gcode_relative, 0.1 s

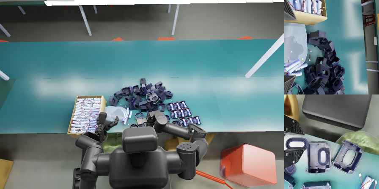R 342 -62 58, -5 16 -99, 96 29 0, 30. L 381 229 230, 82 -10 -56, -15 -99 -3, 108. Camera -93 -23 1317, 52 0 -86, -1 -100 -1

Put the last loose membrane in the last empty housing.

T1 G91 G1 X-0.3 Y7.5 Z0.5 A0.2 B0.1 C3.9 S28.1
